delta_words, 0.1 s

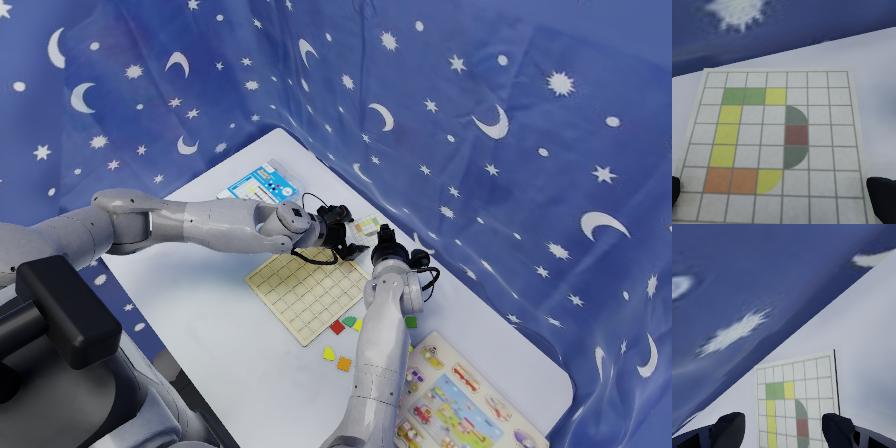R 112 920 521, 5 57 82, 19 80 -57, 36. L 48 972 564, 66 68 32, 42 2 -91, 82. Camera 984, 0 85 52, 100 0 0

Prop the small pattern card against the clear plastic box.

R left 1 down 4 away 1 tipaway 0 close 1 L left 5 down 3 away 6 tipnear 1 close 1
